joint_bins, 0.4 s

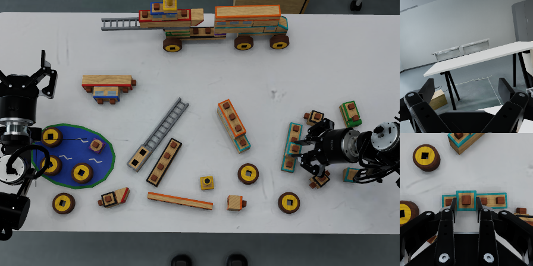R joints 71 -45 -16 74 58 -8 -36, 376 -219 59, 14 47 -87, 96 -28 0, 31. L joints -29 36 -44 -60 -51 -28 -15, 568 405 218, 100 2 7, 4 -97 -25, 88. Camera 166 21 1005, 26 0 -97, -1 -100 0

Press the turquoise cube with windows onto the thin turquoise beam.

128 130 128 126 128 128 128 0 128 128 128 128 128 128 128 255
